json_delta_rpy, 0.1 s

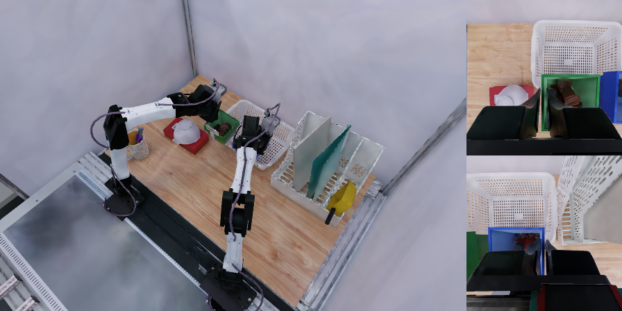R 469 -97 210, 75 -3 -66, -3 -100 1, 8. L 462 158 220, 75 0 -66, 0 -100 0, 8. Camera -169 -454 1235, 43 35 -84, 63 -78 0

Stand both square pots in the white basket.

{"right": {"position": {"x": 11.3, "y": 0.5, "z": 0.2}, "grip": 0.00}, "left": {"position": {"x": 12.5, "y": -1.4, "z": 0.7}, "rotation": {"roll": 0.0, "pitch": -0.1, "yaw": -0.1}, "grip": 0.00}}
